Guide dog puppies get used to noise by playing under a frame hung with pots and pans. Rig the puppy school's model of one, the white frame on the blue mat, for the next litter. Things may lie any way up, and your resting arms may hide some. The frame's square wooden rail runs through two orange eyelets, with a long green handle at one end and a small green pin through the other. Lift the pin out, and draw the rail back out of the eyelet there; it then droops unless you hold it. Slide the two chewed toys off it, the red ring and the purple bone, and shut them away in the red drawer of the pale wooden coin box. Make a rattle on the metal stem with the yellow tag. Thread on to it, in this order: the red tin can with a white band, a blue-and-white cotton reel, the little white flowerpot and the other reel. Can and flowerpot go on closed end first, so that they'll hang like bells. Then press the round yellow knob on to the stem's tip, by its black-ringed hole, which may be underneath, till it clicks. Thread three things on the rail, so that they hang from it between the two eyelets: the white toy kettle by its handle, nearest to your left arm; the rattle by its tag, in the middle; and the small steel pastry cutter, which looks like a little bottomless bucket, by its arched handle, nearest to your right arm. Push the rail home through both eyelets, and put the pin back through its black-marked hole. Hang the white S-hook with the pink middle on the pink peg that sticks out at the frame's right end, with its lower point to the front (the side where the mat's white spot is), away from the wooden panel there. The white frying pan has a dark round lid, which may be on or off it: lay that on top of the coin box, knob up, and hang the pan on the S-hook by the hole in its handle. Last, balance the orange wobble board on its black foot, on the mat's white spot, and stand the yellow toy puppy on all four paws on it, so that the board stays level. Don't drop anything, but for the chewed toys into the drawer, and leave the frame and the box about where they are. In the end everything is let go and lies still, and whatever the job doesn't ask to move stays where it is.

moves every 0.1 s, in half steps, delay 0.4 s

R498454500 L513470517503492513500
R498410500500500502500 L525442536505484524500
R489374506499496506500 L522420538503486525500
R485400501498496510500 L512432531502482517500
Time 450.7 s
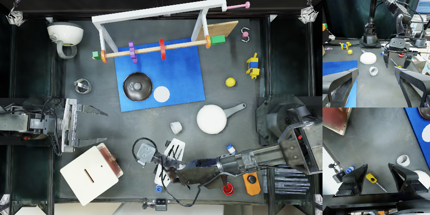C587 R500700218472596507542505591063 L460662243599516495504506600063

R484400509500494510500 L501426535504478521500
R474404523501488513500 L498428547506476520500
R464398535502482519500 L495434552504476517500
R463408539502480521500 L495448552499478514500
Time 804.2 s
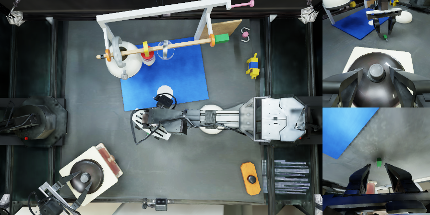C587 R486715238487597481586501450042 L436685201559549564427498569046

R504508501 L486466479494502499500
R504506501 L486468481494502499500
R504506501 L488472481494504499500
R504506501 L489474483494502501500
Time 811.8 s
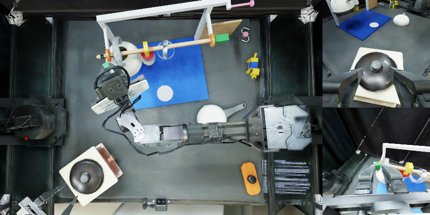C587 R459645289452526584588505548014 L430674194559551563427500569046

R484504525
R487504522
R486506519
R485508521
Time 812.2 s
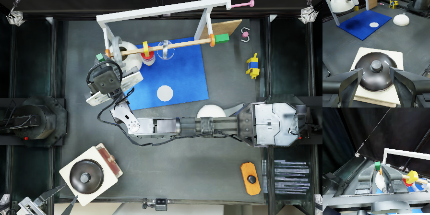C587 R456645294452522585587502549014 L430674194559551563427500569046

R485506521
R485508521
R491508514
R494504509
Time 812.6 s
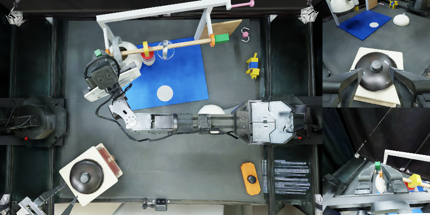C587 R454646297452522585587502549014 L430674194559551563427500569046

R494506509
R494502507
R494504507
R494504507
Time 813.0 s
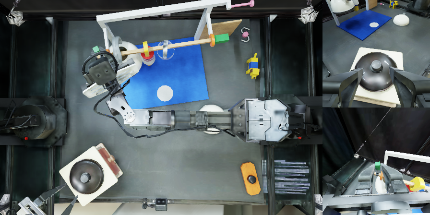C587 R453646299452522585587502549014 L430674194559551563427500569046

R495502505
R494504507
R497502505
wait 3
R500506502
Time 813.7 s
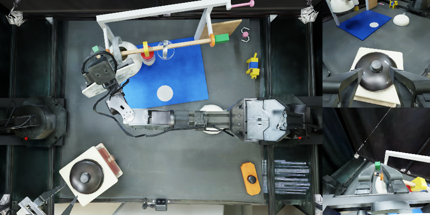C587 R452647299452522585587502549014 L430674194559551563427500569046

R500512502
R500514502500500498490
R500518500
R502520502
R500522500
R500520500
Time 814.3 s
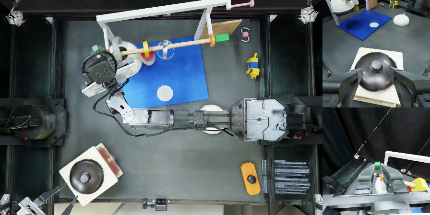C587 R452647299452521585587502549014 L430674194559551563427500569046

R500516500
R500512500
R500512500
R500510500
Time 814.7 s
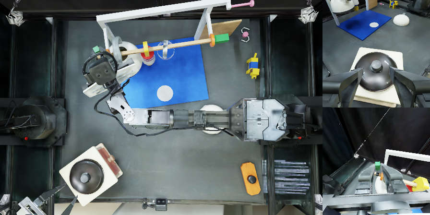C587 R452649299452521585587501549014 L430674194559551563427500569046

R502510500
R502510500
R502506500
R500506500
R500506500
R500504500
